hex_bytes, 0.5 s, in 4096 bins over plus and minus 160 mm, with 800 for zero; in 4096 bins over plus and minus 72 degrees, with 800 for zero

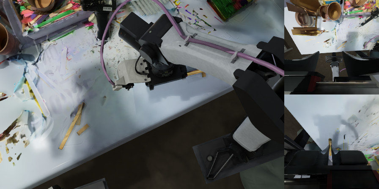R 57 813 255, 4 100 -2, -24 3 97, 8. L -353 552 162, -17 89 43, 93 1 36, 87. Camera 853, -4 97 24, 100 4 0

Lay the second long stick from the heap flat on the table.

DCD80E887803800AD1FFF800800800800800800000
